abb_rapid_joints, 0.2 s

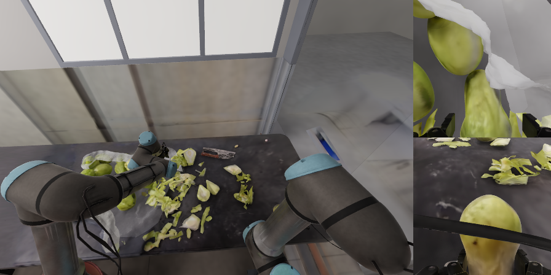R joints 14 -82 134 -107 -69 28, 283 -484 28, 23 60 -77, 93 -36 0, 65. L joints 66 -64 105 -144 -89 89, 642 170 66, 22 -8 -97, 90 -38 23, 87. Camera -44 -50 974, 70 -5 -71, -8 -100 -1
T_ROB_R: MoveAbsJ [14.0,-81.9,133.8,-107.3,-68.5,28.4], vmax, fine, tool0;
T_ROB_R: g_MoveTo 64.9;
T_ROB_L: MoveAbsJ [65.9,-64.1,104.9,-144.2,-89.3,88.8], vmax, fine, tool0;
T_ROB_L: g_MoveTo 87.4;

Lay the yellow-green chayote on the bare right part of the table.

T_ROB_R: MoveAbsJ [14.0,-81.2,134.0,-108.2,-68.5,28.4], vmax, fine, tool0;
T_ROB_R: g_MoveTo 87.6;
T_ROB_L: MoveAbsJ [66.0,-62.4,105.8,-147.5,-89.6,88.9], vmax, fine, tool0;
T_ROB_L: g_MoveTo 87.6;
